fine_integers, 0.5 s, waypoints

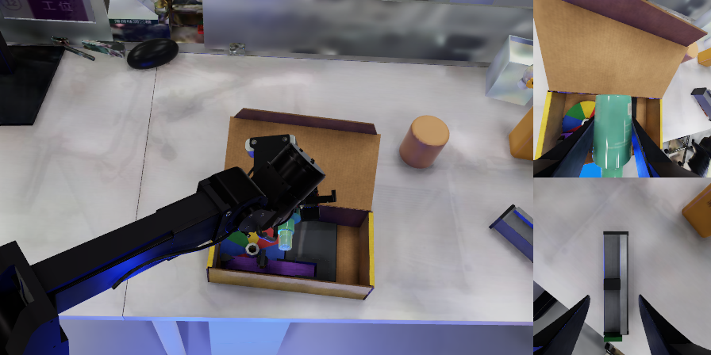R 374 -562 83, 30 29 -91, 69 -72 1, 66. L 380 -63 147, 53 -26 -81, 1 -95 31, 47. Camera -4 -1 857, 51 -3 -86, 6 -100 7
37380,-56229,8266,-27132,-10988,-5970,6591,37974,-6311,14674,27262,1439,7811,4676

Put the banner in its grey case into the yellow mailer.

37376,-56250,8279,-27137,-10975,-5974,6594,36575,-16341,11448,26467,1189,7929,148
